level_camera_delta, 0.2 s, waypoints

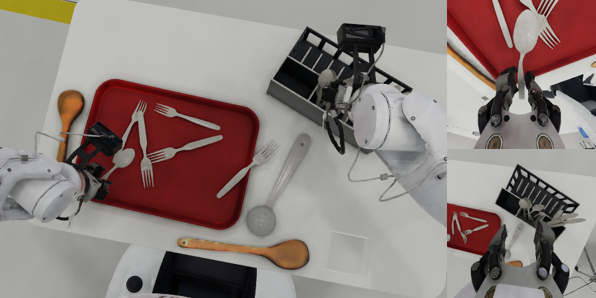R 223 771 249, -6 87 50, 100 9 -2, 59. L -272 930 85, 14 98 14, 80 -3 -60, 15. Camera 998, 0 99 17, 100 0 0

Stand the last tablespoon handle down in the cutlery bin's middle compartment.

R482508487506486507503 L526497508503511487485
